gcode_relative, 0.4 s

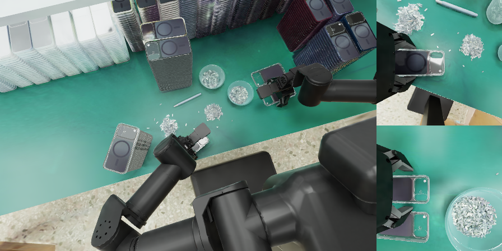R 353 -178 5, 0 0 -100, 99 10 0, 93. L 228 266 8, 8 -19 -98, -92 -40 0, 75. Camera 127 293 968, 20 -6 -98, -27 -96 0

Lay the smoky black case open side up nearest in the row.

T1 G91 G1 X-4.4 Y11.4 Z40.0 A3.5 B0.9 C-0.3 S93.8
T2 G91 G1 X2.2 Y-14.2 Z42.4 A-2.7 B-0.3 C-0.3 S69.2
